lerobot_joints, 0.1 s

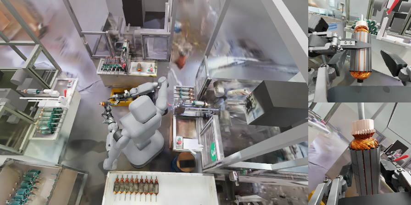R joints -54 53 -119 111 -76 20 -3, -543 -129 408, -95 30 10, 27 61 74, 53. L joints -46 46 -136 -93 68 -21 -13, -527 -95 421, -32 -94 -13, -94 30 13, 71. Camera 440 -235 1852, -39 32 -86, 63 78 0
{"right_j1.pos": -54.3, "right_j2.pos": 52.8, "right_j3.pos": -119.3, "right_j4.pos": 110.7, "right_j5.pos": -76.0, "right_j6.pos": 20.2, "right_j7.pos": -3.2, "right_grip.pos": 60, "left_j1.pos": -45.8, "left_j2.pos": 45.6, "left_j3.pos": -136.1, "left_j4.pos": -93.4, "left_j5.pos": 68.0, "left_j6.pos": -21.3, "left_j7.pos": -13.3, "left_grip.pos": 80}

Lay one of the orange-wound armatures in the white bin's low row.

{"right_j1.pos": -54.3, "right_j2.pos": 53.0, "right_j3.pos": -119.1, "right_j4.pos": 110.7, "right_j5.pos": -75.8, "right_j6.pos": 20.5, "right_j7.pos": -2.8, "right_grip.pos": 13, "left_j1.pos": -45.3, "left_j2.pos": 40.1, "left_j3.pos": -137.1, "left_j4.pos": -96.6, "left_j5.pos": 67.6, "left_j6.pos": -20.6, "left_j7.pos": -13.9, "left_grip.pos": 82}
